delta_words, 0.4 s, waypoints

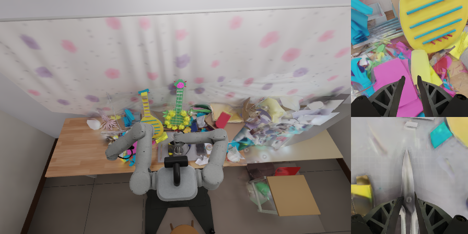R 6 1349 474, -2 98 20, 100 1 6, 21. L -397 1215 449, 21 79 58, 94 -1 -33, 24. Camera 1374, -1 87 49, 100 2 0

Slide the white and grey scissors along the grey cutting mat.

R down 6 near 5 tipaway 0 close 21 L right 0 tipaway 0 open 1
